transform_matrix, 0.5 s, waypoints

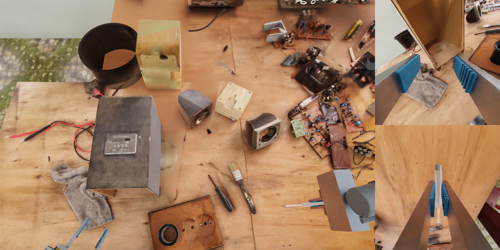R 424 -499 49, 0 3 -100, -99 11 0, 9. L 464 138 147, 80 -46 -39, -59 -72 -36, 51. Base. Camera 438 -105 803, 39 -6 -92, -17 -99 -1
right matrix: -0.114 -0.993 0.002 0.424 -0.993 0.114 0.028 -0.499 -0.028 0.002 -1.000 0.049; gripper: 0.009
left matrix: 0.119 -0.594 0.795 0.464 -0.519 -0.720 -0.460 0.138 0.846 -0.358 -0.394 0.147; gripper: 0.051
base: 0.000 0.000 0.000

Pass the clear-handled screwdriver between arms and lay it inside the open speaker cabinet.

right matrix: 0.060 -0.935 0.349 0.482 -0.983 -0.115 -0.140 -0.335 0.171 -0.335 -0.927 0.099; gripper: 0.000
left matrix: 0.120 -0.594 0.796 0.464 -0.519 -0.721 -0.460 0.138 0.846 -0.358 -0.394 0.147; gripper: 0.050
base: 0.000 0.000 -0.001
